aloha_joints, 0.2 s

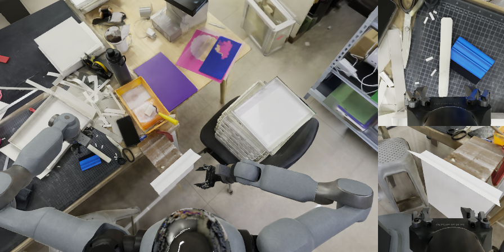R joints -14 31 -65 120 40 -26 -16, 285 -13 23, 9 67 -74, 99 -13 0, 64. L joints 138 18 -69 -86 8 -11 56, 439 526 35, 7 11 -99, -87 50 -1, 81. Camera 44 -4 1236, 38 2 -92, 1 -100 -2
[2.402, 0.307, -1.202, -1.506, 0.143, -0.198, 0.981, 0.79, -0.241, 0.548, -1.143, 2.092, 0.693, -0.459, -0.273, 0.63]

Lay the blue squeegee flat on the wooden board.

[2.425, 0.329, -1.190, -1.491, 0.171, -0.227, 0.937, 0.79, -0.241, 0.548, -1.143, 2.092, 0.693, -0.459, -0.273, 0.64]
